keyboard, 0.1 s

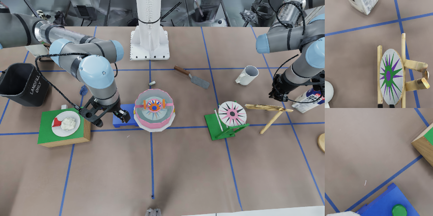R -173 629 250, -7 100 0, -84 -6 54, 87. L 543 618 361, 19 98 8, -11 10 -99, 12. Camera 823, 4 91 42, 100 -4 0

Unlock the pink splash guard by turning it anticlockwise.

R> d22 r4 w10 e1
